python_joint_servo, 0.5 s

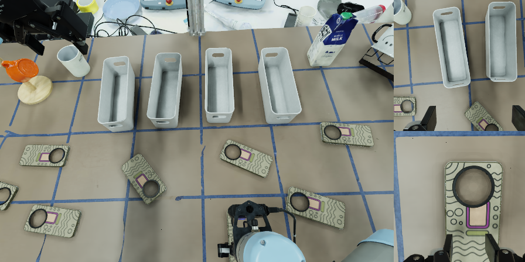R joints 122 -101 146 -135 -90 32, 179 -102 49, 0 0 -100, 1 -100 0, 42. L joints -87 -92 -83 -85 88 6, 551 259 384, 16 -2 -99, -6 -100 1, 88. Camera 224 -14 693, 42 4 -91, -2 -100 -5
right.servo_j([2.135, -1.763, 2.550, -2.364, -1.579, 0.550])
right.gripper.move(0.042)
left.servo_j([-1.526, -1.600, -1.457, -1.488, 1.539, 0.104])
left.gripper.move(0.088)

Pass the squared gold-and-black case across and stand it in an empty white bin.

right.servo_j([2.101, -1.767, 2.552, -2.363, -1.579, 0.516])
right.gripper.move(0.087)
